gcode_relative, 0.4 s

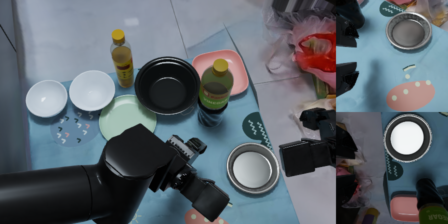R 413 -314 132, 47 -2 -88, 88 1 47, 28. L 426 -67 80, 23 -33 -92, -53 74 -40, 28. Camera 167 39 921, 41 -9 -91, -22 -97 0

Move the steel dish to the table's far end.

T1 G91 G1 X-0.5 Y-5.3 Z0.1 A0.0 B0.0 C0.0 S28.0
T2 G91 G1 X-23.6 Y-37.1 Z-2.3 A0.0 B-0.6 C-7.1 S28.5
